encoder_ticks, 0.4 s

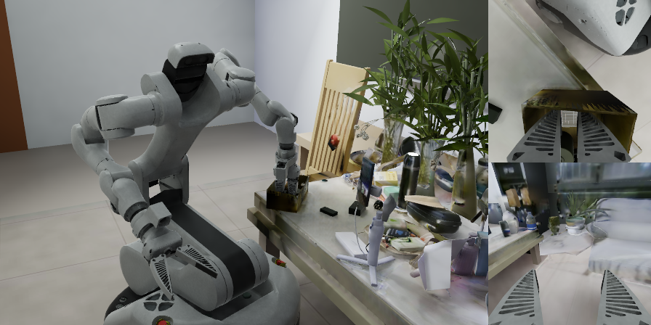R joints -126 9 8 -163 2 -18 10, 336 -267 174, 93 -2 -38, -2 -100 0, 119. L joints 155 19 -53 -151 25 23 -58, -47 482 27, -6 10 -99, -88 -48 0, 29. Base. Camera 1150 -855 846, -69 64 -34, 68 73 0
611,2151,2137,199,2068,1843,2167,119,3814,2264,1442,330,2329,2310,1390,29,0,0,2048

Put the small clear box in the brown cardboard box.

611,2151,2137,199,2068,1843,2167,119,3813,2265,1444,331,2333,2312,1392,24,0,0,2048
